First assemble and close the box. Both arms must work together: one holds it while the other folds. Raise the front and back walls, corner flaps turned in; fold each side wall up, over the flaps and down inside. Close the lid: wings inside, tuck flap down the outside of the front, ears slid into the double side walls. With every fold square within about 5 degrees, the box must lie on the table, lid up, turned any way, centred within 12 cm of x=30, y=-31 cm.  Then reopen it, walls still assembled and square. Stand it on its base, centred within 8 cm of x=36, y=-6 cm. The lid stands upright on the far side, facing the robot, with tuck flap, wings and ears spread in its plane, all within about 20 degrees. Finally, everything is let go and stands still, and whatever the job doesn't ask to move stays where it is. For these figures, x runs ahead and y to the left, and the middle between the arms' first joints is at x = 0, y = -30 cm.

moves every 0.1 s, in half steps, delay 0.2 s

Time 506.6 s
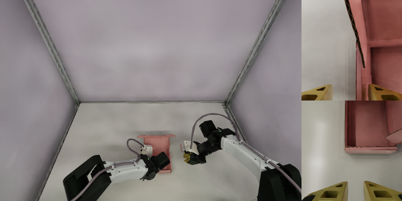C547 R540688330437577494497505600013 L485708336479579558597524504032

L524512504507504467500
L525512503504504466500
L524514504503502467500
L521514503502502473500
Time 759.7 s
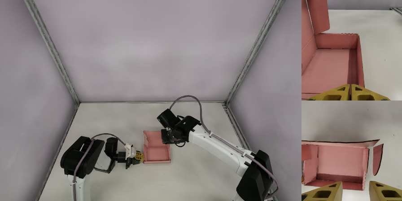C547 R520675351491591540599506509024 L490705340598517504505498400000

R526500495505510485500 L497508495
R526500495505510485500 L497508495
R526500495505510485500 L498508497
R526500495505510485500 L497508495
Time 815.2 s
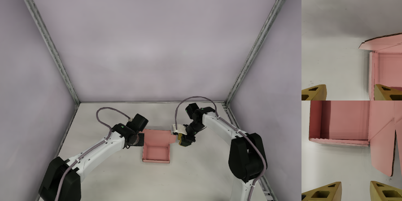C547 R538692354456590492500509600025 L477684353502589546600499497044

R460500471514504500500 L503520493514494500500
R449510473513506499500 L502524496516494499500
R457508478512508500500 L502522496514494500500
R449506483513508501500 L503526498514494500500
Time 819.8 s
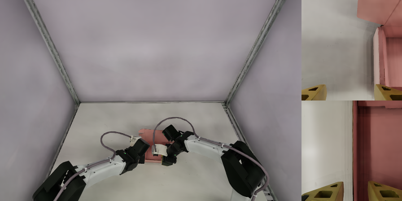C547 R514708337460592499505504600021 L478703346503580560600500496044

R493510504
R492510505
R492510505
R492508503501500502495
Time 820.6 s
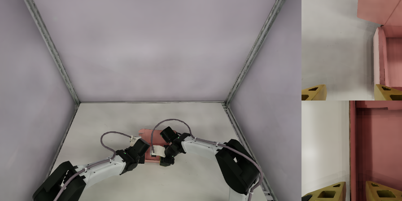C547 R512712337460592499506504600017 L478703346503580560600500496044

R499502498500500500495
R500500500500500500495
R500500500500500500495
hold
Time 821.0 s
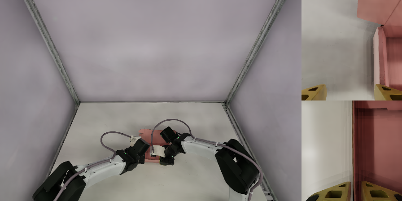C547 R512712337460591499506504600005 L478703346503580560600500496044

hold
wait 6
R500500500500500500524
R500500500500500500524
R500500500500500500515
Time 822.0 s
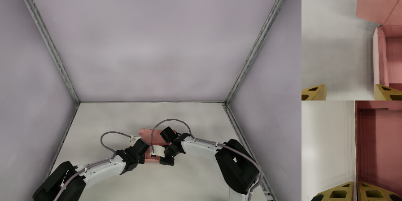C547 R512712337460591499506504600001 L478703346503580560600500496044

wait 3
R509482499
R518462498
R526448495500500500505
R530432495501498502505
R538410492505498504505 L509498503
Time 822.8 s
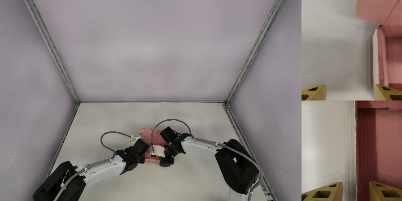C547 R512712337460592498506504600025 L478703346503580560600499496044

R548398490506498506500 L517498508
R561398480505498504500 L529498508
R568406468 L533502503
R558432465 L523506499
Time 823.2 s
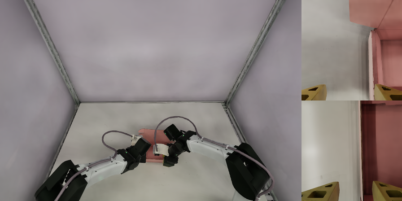C547 R517703336460592500507503600030 L481702347504580560600499495044

R564446455498494501505 L518512498
R570454446496494500505 L513518499
R563458450497494502500 L509518499
R560456452498494504500 L505524504
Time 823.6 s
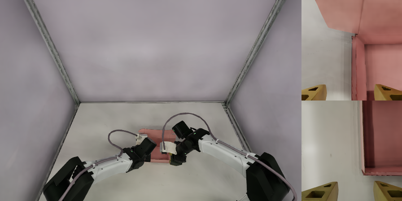C547 R525694333460592502508501600034 L487702349505579561600498494044

R554462451499494506500 L501526509
R551468450496494505500 L500524512
R544470453496494505505 L499524517
R535472458497494507505 L497520521
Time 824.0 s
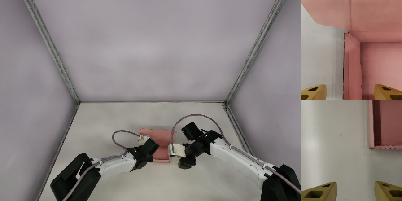C547 R534690328461592503508501600035 L489706349503580560600500495044

R530478462497494507500 L498518523
R523480466497494507500 L496514519
R513480472497494507500 L493512519
R508482478497496507500 L492512517
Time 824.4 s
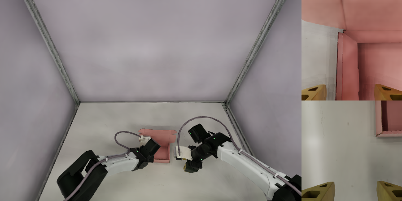C547 R539688324462592502507501600039 L490709351503580560600500495044

R506484480497496507500 L494516516
R505482482500496507500 L494516516
R505482482500496507500 L495514515
R504482483500498507500 L494512513
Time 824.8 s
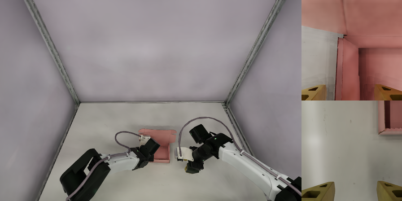C547 R540688323462592502507501600039 L490711352503580560600499496044

R505482485500498507500 L495510510500502500495
R505482485498498508500 L493508507498504501495
R503482486500498507500 L492506505498502501494
R503482486500498507500 L491508501497502502494
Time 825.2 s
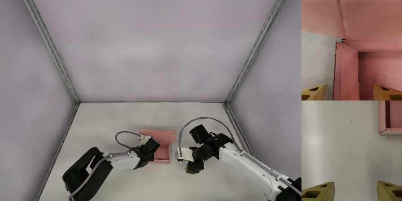C547 R540688323462592502507501600039 L490712354503579561600499496041

R503482486500496507500 L491508501497502502494
R503482486500496507500 L491510501497502502494
R503482486500498507500 L491510501497502502494
R503482486500498507500 L491508501496502500494
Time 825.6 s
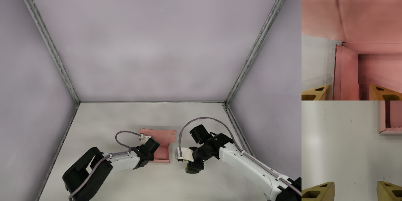C547 R540688323462592502507501600039 L490712354503579561600499496033

R503482486500498507500 L491508501496502500494
R503482486500498507500 L491508501496502500494
R503482486500498507500 L493508500496502500494
R503484486499498506500 L493508500496502500494
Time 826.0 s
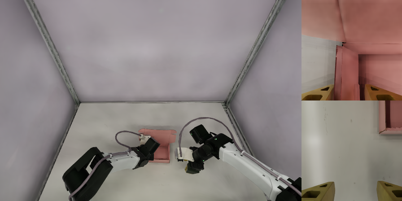C547 R540688323462592502507501600039 L490712355503579561600499496024

R502492489 L494508499496502500494
R500498493 L496508498497502499494
R500500496 L498508497497502499494
L498508497497502499495
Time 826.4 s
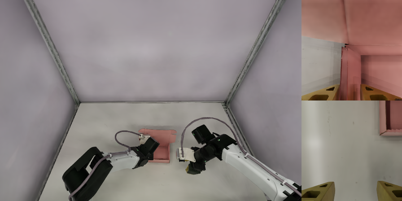C547 R541686321459591502506501600039 L489712355503579561600499496016

L497510495496502500495
L495510496496502500495
L495510496496502500495
L495510496496502500495
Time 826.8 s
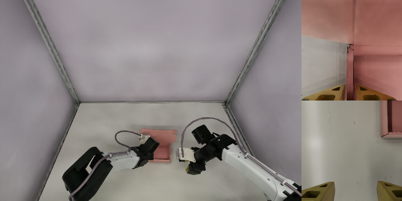C547 R541686321459591502506501600039 L490712355503579562600499496007

L497510495496502500495
L495510496496502500495
L495510496496502500507
L495510496
L497510495
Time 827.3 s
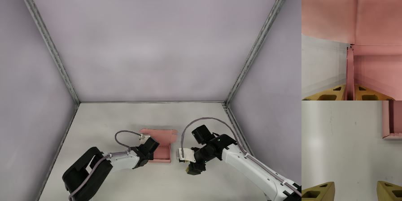C547 R541686321459591501506501600039 L490712355503579562600499495006

L497510495
L497510495
L496510493
L496510493
L497510495
L496510493
L497508495
L496510493
L496510493
L496510493
L496510493
L497508495
L496508493
L496508493
L496510493
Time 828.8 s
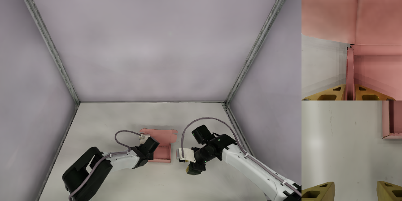C547 R541686321459591501506501600039 L490712355504579561600499495006

L496508493
L496508493
L496508493
L496508493
L496508493
L496508493
L496508493
L485504498
L474500500
L451500501497498502500
L431500497
L407500493499496506500
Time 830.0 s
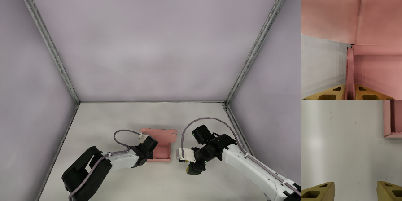C547 R541686321459591501506501600039 L489712356506579561600497494006

L399500491500496507500
L425500491500498507500
L428498492499500506500
L424498492
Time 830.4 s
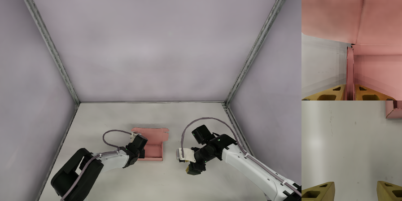C547 R541686321459591501506501600039 L478712357505579561600496497007

L423498490499500506500
L418496491500498507500
L422496493
L425496491
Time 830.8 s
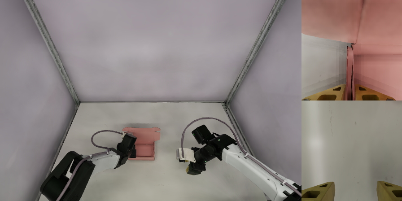C547 R541686321459591501506501600039 L465712357503580561600497499006

L419496492
L419494492500502504500
L431494492
L431494492
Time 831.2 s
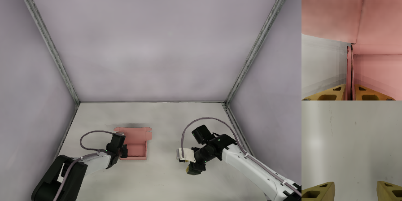C547 R541686321459591501506501600039 L453713357502580560600497500006

L438494492500504504500
L441494493
L448496493
L460496493500502504500
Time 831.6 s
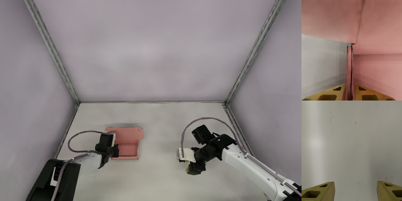C547 R541686321459591501506501600039 L441713358502580560600497501006

L464496492
L469496492
L475496490
L477496491
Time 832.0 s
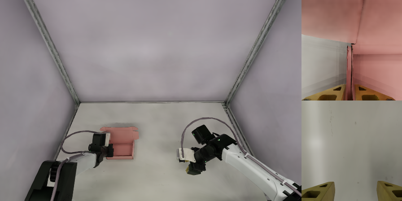C547 R541686321459591501506501600039 L435713358502580560600497501006

L479496490
L477496491
L475496490
L480496491
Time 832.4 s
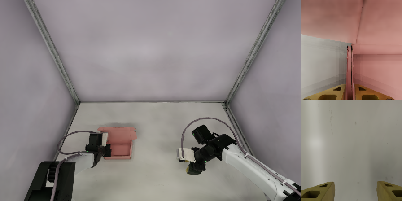C547 R541686321459591501506501600039 L432713358502580561600497500006

L486496490
L492496491
L495496492
L495496492
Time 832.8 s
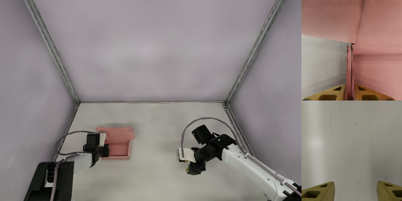C547 R541686321459591501506501600039 L429713358502579561600498501006

L495496492
L495496492
L495496492
L495496492
L496496493
L497496495
L497496499
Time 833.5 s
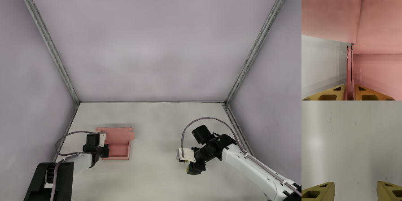C547 R541686321459591501506501600039 L429713358502580561600498500006

L497496499
L498496501
L498496501
L497496502
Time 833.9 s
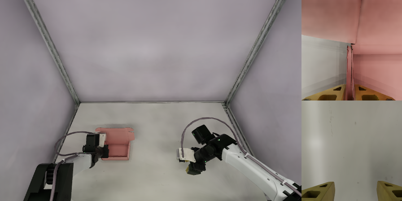C547 R541686321459591501506501600039 L429713357502580560600498500006

L498496501
L498496501
L498496501
L498496504
L498496504
L498496504
L498496504
L498496504
L498496504
L498496504
L498496504500498500519
L498496504500498500519
L500496504502498499511
L502492511
L503490512506500498500
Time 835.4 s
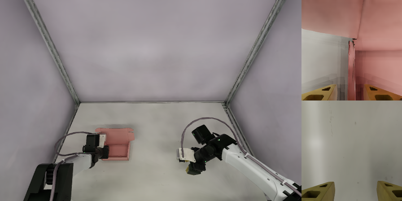C547 R541686321459591501506501600039 L429713356500581558600499501024

L503490512506500498500
R482500505499498503500 L503484505506498498500
R462500510500498507500 L506480498506498498500
R435498518499496510500 L506468494506498498500
R413498520500498514500 L506462491
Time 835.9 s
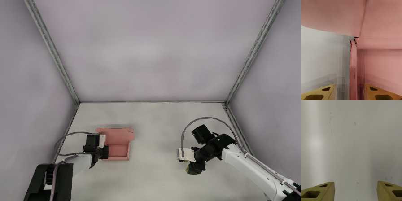C547 R540686321459591501506502600039 L428713355500581558600500501024

R425494517501498513500 L505472492
R422494519501502513500 L507478496
R417494522501502513500 L506478498
R414494522501502513500 L507476503
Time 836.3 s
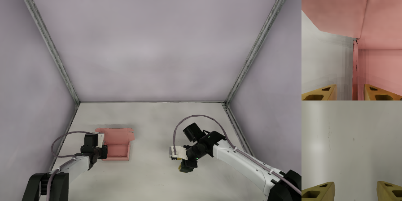C547 R532687323457590498503503600039 L428708354498580560600501502024

R408498523501502513500 L508474509504498495495
R406498524501502513500 L507474515507498496495
R400498526501500513500 L507474519507498496494
R396500526503500515496 L507474522509500496494
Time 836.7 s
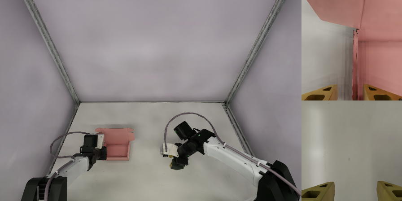C547 R522687326454589498503504600039 L428708351498582558600501502022

R396500526503502515500 L506474525509500496494
R395502525503502515500 L507476526511500495494
R421500517502502511500 L509476525511500495495
R420502516502502511500 L509476525511500495495
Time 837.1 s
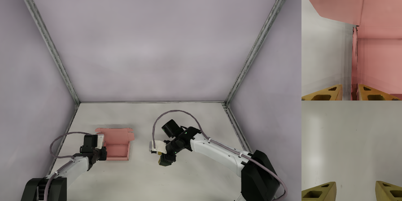C547 R507688331450587497502504600036 L428708350498583556600501502012

R415504516502502511500 L509476525511500495495
R399510520501500513500 L507476526511500495495
R420510513502500511500 L507476526511500495495
R422512512502500511500 L506476525511500495500
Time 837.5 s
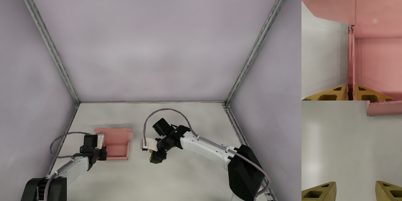C547 R496690335448585498502504600036 L428708350498583556600501502005

R416512513501500513500 L508476523509500496507
R402514518503500515500 L508476523509500496500
R395524515501498513500 L508476523509500496500
R397528509501498513500 L507478522509500496500
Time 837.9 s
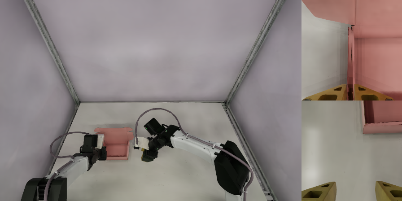C547 R486692338445584498501504600036 L428708351498582557600501502005

R407524507501500513500 L507480522509500496500
R418522502500500514495 L507482519508500495500
R427520501500500514495 L508484516507500496500
R433518503501500513500 L508484516507500496500
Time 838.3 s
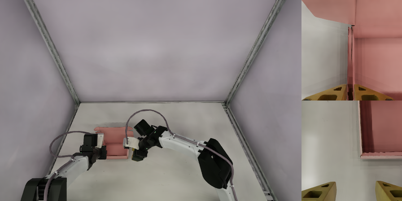C547 R473698340443582497500504600035 L428707352498582557600500502005

R438516499501498513500 L508484516508500497500
R451510494502498511500 L507486515507500496500
R455506493502498511500 L507486515507500496500
R457506492500498512500 L507486515508500497500
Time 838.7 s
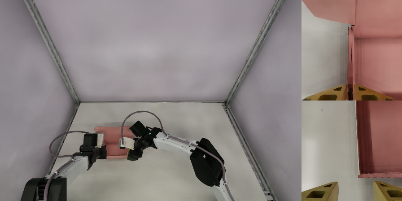C547 R467701342440580497500504600032 L428706352498582558600500503005

R456508495500498512500 L507486515508500497500
R457512492500498512500 L507486515508500497500
R459512491502498511500 L507486515508502497500
R457512489502498511500 L507486515508502497500
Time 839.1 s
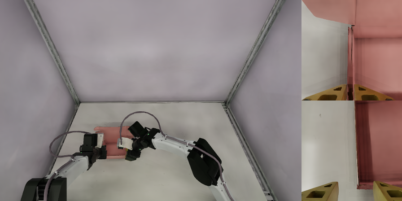C547 R464702342439579497500504600032 L428706352498582558600500503005

R460508490502498511500 L507486515508502497500
R466504491501498509500 L507486515508502497500
R470500491501498509500 L507488515506502498500
R471498492501498509500 L506488513506500498500
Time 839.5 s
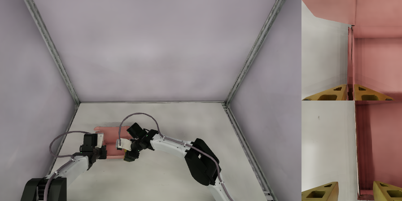C547 R462704342438578497499504600032 L428706352498582558600500503005

R473500491500498507500 L504488514506500498500
R475500490500498507500 L503490512
R475502490500498507500 L502490511
R476504489 L502490511
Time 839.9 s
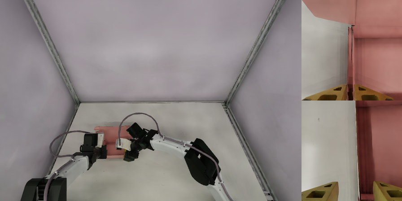C547 R462704342437578497499503600032 L428706352499581558600500503005

R477504491 L502492511
R477504491 L502490511
R477504491 L502492511
R477504491 L502492511
R477504491 L502492511
R480504491 L502492511
R486500493 L502492511
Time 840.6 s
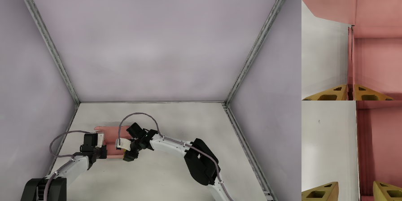C547 R461704342436577496499504600032 L428706352499581558600500503005

R491498497 L501492509
L502494506
L500496504
hold
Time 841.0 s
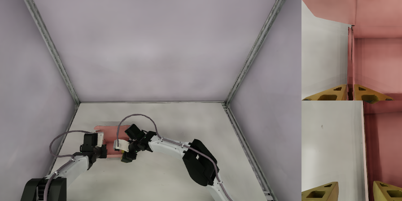C547 R459704341435576496498504600032 L428705353499580559600499503005

hold
L501504502
L501508502
L501514502
L502520499
L501526494
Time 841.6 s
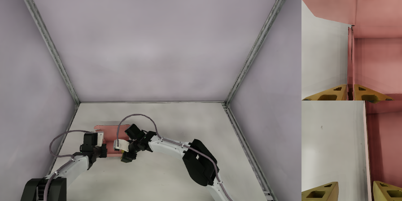C547 R458704341435576496498504600032 L428705354499580561600499503005

L500532493
L500536488493500500500
L500540486493500500500
L500538486493500500500
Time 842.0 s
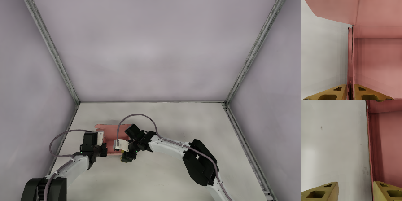C547 R458704341434575496498503600032 L429704355499578563600499503006

L500536486492500498500
L501536483490500499500
L500538481488500500500
L500538478488500500500
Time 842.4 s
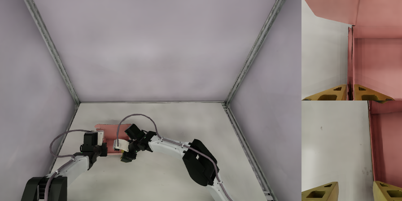C547 R458704341434575496498503600032 L429704356499577564600499503006

L500538478488500500500
L500538478488500500500
L500538478487500499500
L500538478487500499500
L500534481490500499500
L501528483490500499500
L501528483490500499500
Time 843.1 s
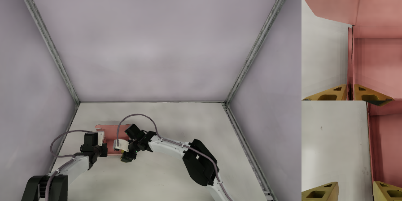C547 R458704341434575496498503600032 L429705356499577563600499503006

L499526484490500499500
L499526484490500499500
L499526484490500499500
L499526484490500499500
L499526484490500499500
L500524486493500500500
L500518486
L501512490
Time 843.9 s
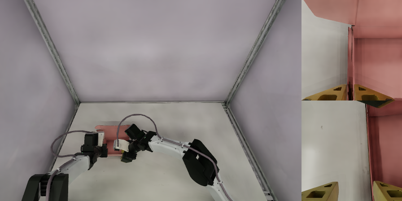C547 R458704341435576496498504600032 L429707355499579562600499503006

L499510491
L499510491
L499510491
L499510491
L499510491
L499510491
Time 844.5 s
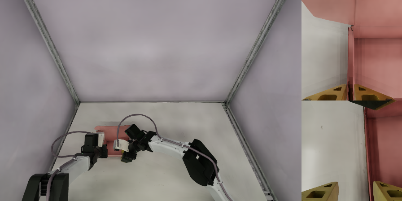C547 R458704341435576496498504600032 L429707355499579562600499503006

L501510490
L499508491
L499508491
L501508490
